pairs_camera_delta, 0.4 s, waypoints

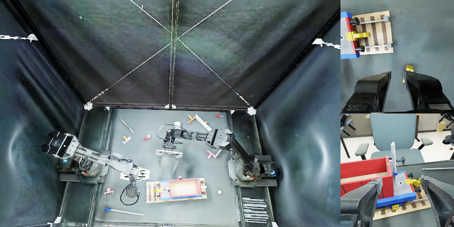R -18 320 1049, -12 92 -36, -99 -11 5, 59. L -169 354 1066, 10 48 87, -99 3 10, 19. Camera 1235, 2 -45 -89

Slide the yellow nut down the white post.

R: position x=-1 y=-4 z=-12 rotation rx=+0.0 ry=-2.0 rz=+0.4 grip=+1 | L: position x=-14 y=-5 z=+17 rotation rx=-1.6 ry=-10.3 rz=-15.7 grip=+1
